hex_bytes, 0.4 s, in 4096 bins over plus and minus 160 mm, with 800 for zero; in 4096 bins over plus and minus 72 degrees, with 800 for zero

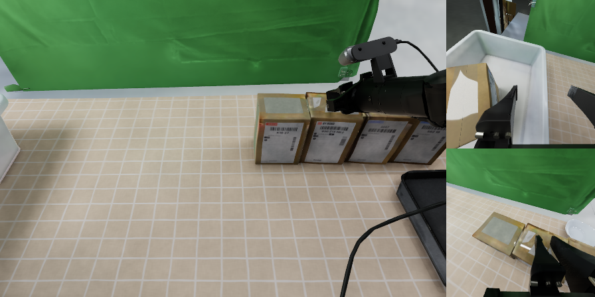R 221 345 448, -30 56 77, 93 -1 37, 22. L -542 275 214, -9 60 79, 97 -13 21, 97. Camera 519, -2 75 67, 100 2 0

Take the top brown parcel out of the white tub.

800800800800800800C877073E16C3948805770054
